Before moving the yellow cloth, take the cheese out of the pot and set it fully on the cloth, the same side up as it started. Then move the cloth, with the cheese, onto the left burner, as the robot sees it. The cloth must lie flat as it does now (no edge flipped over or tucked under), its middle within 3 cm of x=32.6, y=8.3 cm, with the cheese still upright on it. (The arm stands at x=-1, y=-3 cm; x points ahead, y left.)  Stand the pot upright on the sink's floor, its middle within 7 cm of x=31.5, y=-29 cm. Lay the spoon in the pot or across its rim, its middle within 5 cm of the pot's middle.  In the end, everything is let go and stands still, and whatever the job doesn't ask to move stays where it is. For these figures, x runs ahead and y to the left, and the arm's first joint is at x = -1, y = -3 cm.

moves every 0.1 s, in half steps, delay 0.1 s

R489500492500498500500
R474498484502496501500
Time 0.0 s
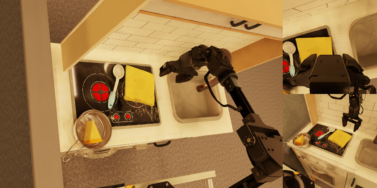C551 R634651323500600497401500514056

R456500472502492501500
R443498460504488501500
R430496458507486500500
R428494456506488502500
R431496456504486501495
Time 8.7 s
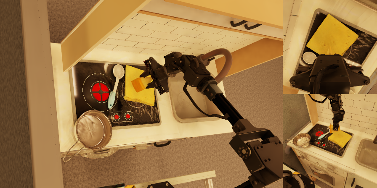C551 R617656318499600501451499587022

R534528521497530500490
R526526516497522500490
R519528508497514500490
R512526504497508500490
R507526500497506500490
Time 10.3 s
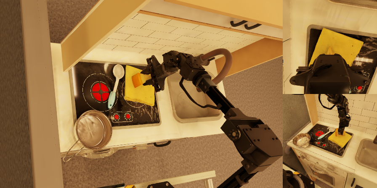C551 R622665323500600500472500596022

R503504500
R503504500
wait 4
R498500499500500500529
R498500499500500500529
R500500500498500499523
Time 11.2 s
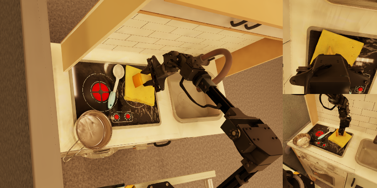C551 R623666323500600500472500596035

R498500499497500500506
R498500499
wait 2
R498488499
R500476500
R498454499
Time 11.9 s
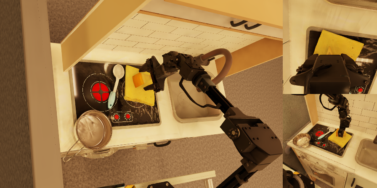C551 R623666323500600499472501596049

R498436499
R480432493504506501500
R462446481504510501500
R448466466503510500495
R436482455500508500495
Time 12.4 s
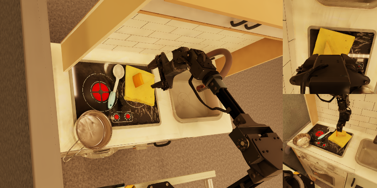C551 R621655321500600499481501598049

R432492454500506500495
R435494457503506500500
R435496457502504501500
R435496457503504502500
R435498457503504500495
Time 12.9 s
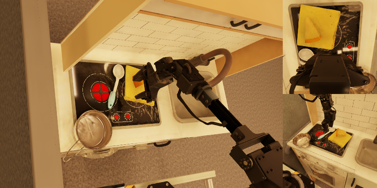C551 R607655310501600497491503600044

R435498457503504500495
R434498458503504502495
R438500456502504501500
R458498470
R461502475502500501500
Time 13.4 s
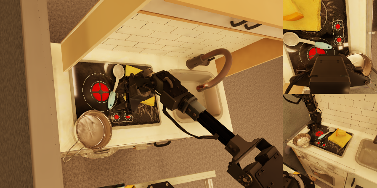C551 R594656301501600497499503600038

R463504476503506502500
R462506473502504501500
R471504479
R479510485502500501495
R485514487502502501495
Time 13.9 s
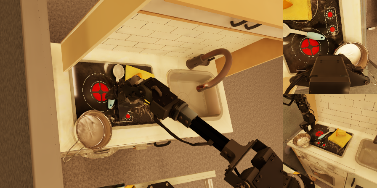C551 R588657297501600499503501600037

R486512488
R486512488
R486514488498500499500
R488514489
R488514489500500500500
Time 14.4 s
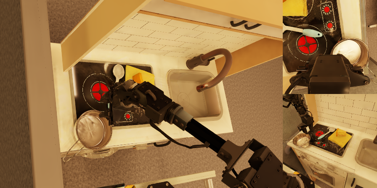C551 R585659295500600500505500600033

R490508493
R495504494
R496502495
R495502497
R496502495
R497502498
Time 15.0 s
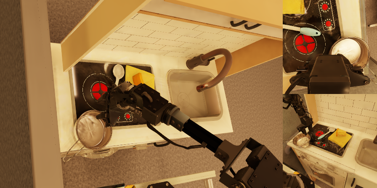C551 R584660294500600500506500600033

R498500499
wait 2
R498508499
R500514500
R501528498
R501538498
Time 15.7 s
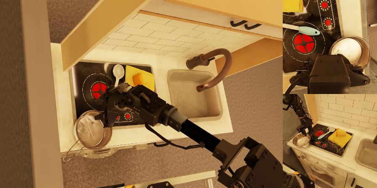C551 R584662294500600500505500600033

R501534498
R501524498
R500512500498500499468
R500504500500500500468
R500500500500500500481
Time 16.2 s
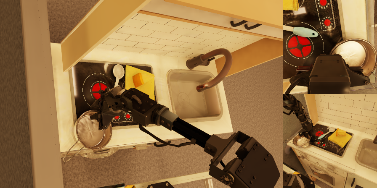C551 R584668294500600500506500600014

R501500498498500499494
R503500500498498499494
R501500498500498500494
R500492503
R500484503
R499466509
R500450514
R498442516
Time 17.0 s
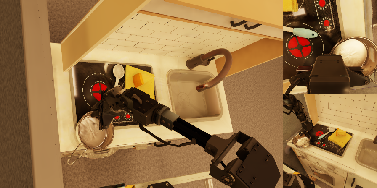C551 R584667293502600498507502600007

R494438525
R496458519
R499478512
R501490506
R501490506
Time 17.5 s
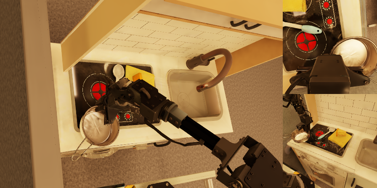C551 R583659295501600498506502600007

R500488507
R500488507
R499492504
R500494503
R500498503
hold
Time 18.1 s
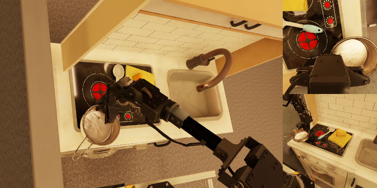C551 R583658296501600499505501600007

hold
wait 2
R513494499
R522486501500502500494
R549484500498510499494
R568486501500514500494
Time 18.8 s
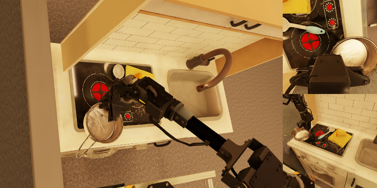C551 R585656297500600500506500600007

R580494498498516499494
R579496499500516500494
R579496499500516500494
R579498499500514500494
R580498501500514500494
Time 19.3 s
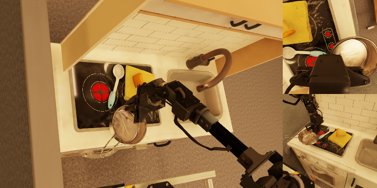C551 R603653296501600498517502599007

R580498501502516501494
R579498502503516500494
R579500502502516501494
R579500502500516500494
R580500501501518498494
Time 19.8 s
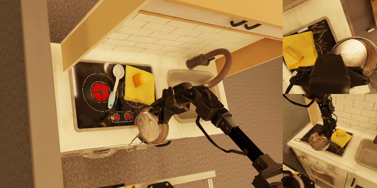C551 R621652297500600498526502596007

R580502501501516498494
R582504499500516500494
R580504501500516500494
R581504503500516500494
R580506505500510500494
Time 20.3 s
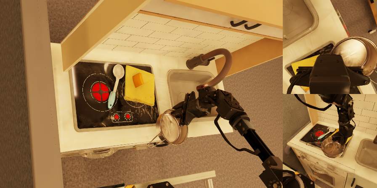C551 R639652296499600498537502593007

R579506507
R579510507
R577510508
R578512514
R578516514
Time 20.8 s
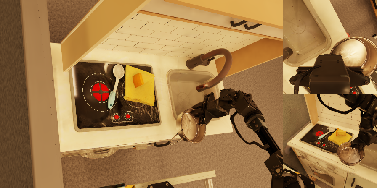C551 R658652299500600500538500593007

R574518516
R571520518496506502494
R566524527496506502494
R562526534499506502494
R554528541499508502494
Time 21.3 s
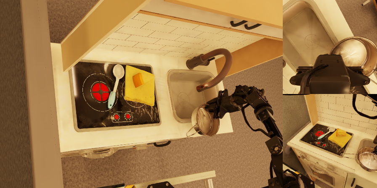C551 R675654306501600501540499592007

R548528546496510502494
R541532553496510502494
R534536556496510502494
R527538558498512503494
R527540558499512502494
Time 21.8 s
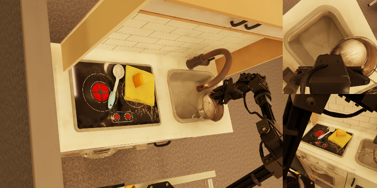C551 R687658319501600501545499589007

R520552548496510502494
R512562538496506502494
R502572518
R495574504
R493548500
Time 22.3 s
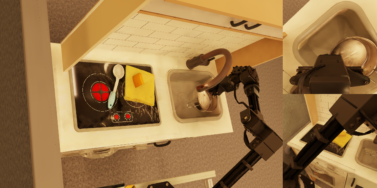C551 R692669327500600499549501587007

R494542501
R496544502
R494548501
R493536500
R493530500
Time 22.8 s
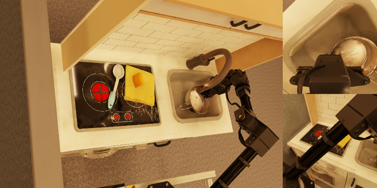C551 R692677327500600498549501587007

R494528501
R494530501
R493528500
R494526501
R494526501
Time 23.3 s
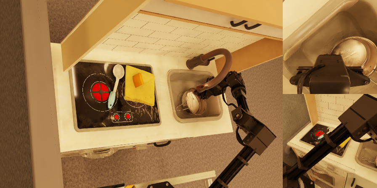C551 R692682327500600498549501587007

R493528500
R494520501
R494512501
R496510502
R496510502
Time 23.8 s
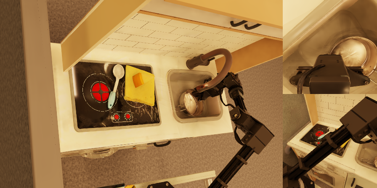C551 R692684327500600498549502587007

R494510501
R496508502
R496506502
R497506500
R497506500
R500504500
hold
R498504499
hold
R500502500500500500522
R502500501502502501522
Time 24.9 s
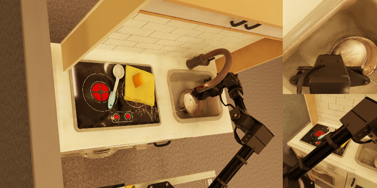C551 R692685327500600499550501586009

R497502498499500502517
R498496499
R500494500
R502494501
hold
R499486502
R500474500
R499452502
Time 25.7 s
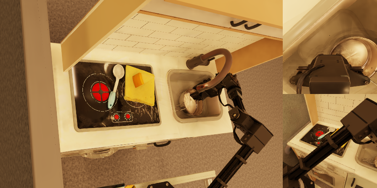C551 R692685327500600499551501586028

R500430500
R502420501
R501422498500498500500
R492434480500490500500
R483440466501484498500
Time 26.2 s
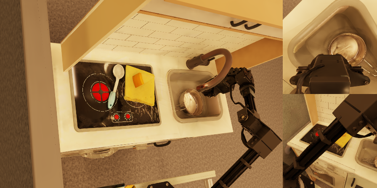C551 R691671327500600498551502586028

R477452449501480498500
R476464444503478500500
R474472440503480500500
R471476440503482500500
R467480443501482498500
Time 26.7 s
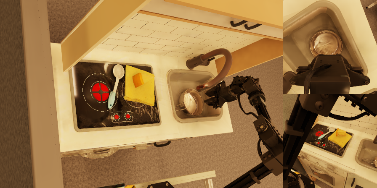C551 R684663314498600497535503594028

R464480443502484497500
R457484453502476497500
R454486460501466498500
R450488470501462498500
R444490475501460498500
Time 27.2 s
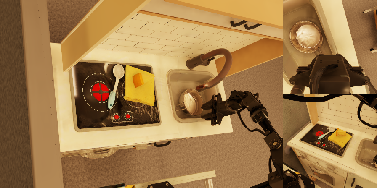C551 R675660301498600497517503598028

R437492482503458500500
R432494486503458500500
R429496494501460498505
R424498500501462498505
R424498503503462500500
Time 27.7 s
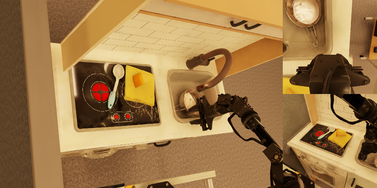C551 R660660298499600497485503599031

R427498502501462498500
R429498506501460498500
R431498508503456500500
R430498509503456500500
R430500509501456498500
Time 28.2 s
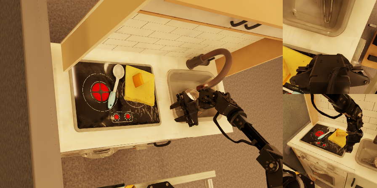C551 R643660299500600497456502590032

R425500513500456500500
R424500515500456500500
R422502513500458500500
R422502516503458500500
R422504516500460500500
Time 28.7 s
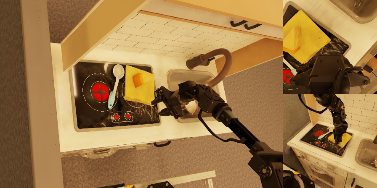C551 R627659302500600499429501571032

R422504516498460499500
R424504515500458500500
R430506509498460499500
R452504505497474500500
R462506505497474500505
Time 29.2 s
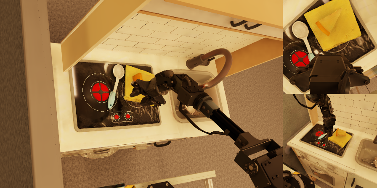C551 R611660307500600501411500546032

R465506505498472499505
R465506505498474499500
R476506500497484498500
R483508500498488499500
R484510501498490499500
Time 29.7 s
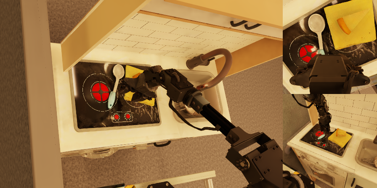C551 R604661308500600500405500532037

R484512501498490499500
R484512501498490499500
R486510502500488500500
R485510504500488500500
R486508502500492500500
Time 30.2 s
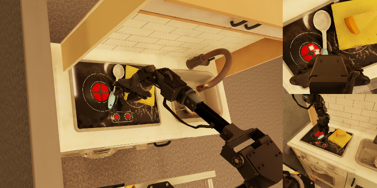C551 R602663308501600499403501526037

R492506501
R494502501
R496500502
R496500502
R496500502
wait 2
